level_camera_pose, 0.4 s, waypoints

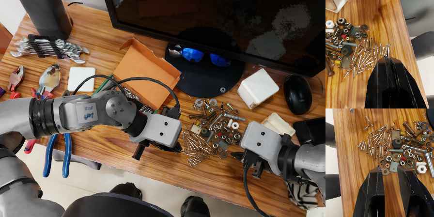R 151 575 82, -59 77 26, 44 3 90, 18. L 29 591 86, 71 62 -33, -39 -4 -92, 1. Camera 669, 0 96 28, 100 0 0
R538644271441577526544503590018 L507648272571562467461496408001

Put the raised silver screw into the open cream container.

R517643265421551535542503591022 L508645270575556464457499410000
